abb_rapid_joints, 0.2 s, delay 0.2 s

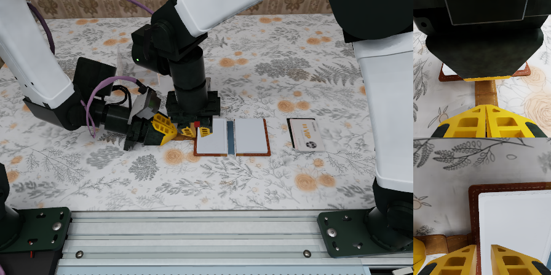R joints 52 120 82 -56 2 58, 211 -4 21, 0 -6 -100, -3 -100 6, 12. L joints -28 114 25 43 59 45, 216 54 13, -3 -93 -37, -100 5 -4, 0. Camera -161 -33 457, 63 2 -77, 0 -100 -2
T_ROB_R: MoveAbsJ [51.7,119.5,82.4,-55.8,2.4,57.6], vmax, fine, tool0;
T_ROB_R: g_MoveTo 11.7;
T_ROB_L: MoveAbsJ [-27.7,113.8,24.6,43.4,59.0,44.6], vmax, fine, tool0;
T_ROB_L: g_MoveTo 0.0;

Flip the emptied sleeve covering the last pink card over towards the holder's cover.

T_ROB_R: MoveAbsJ [51.6,120.0,82.6,-55.5,2.4,57.5], vmax, fine, tool0;
T_ROB_R: g_MoveTo 1.4;
T_ROB_L: MoveAbsJ [-27.7,113.7,23.9,40.7,57.8,44.2], vmax, fine, tool0;
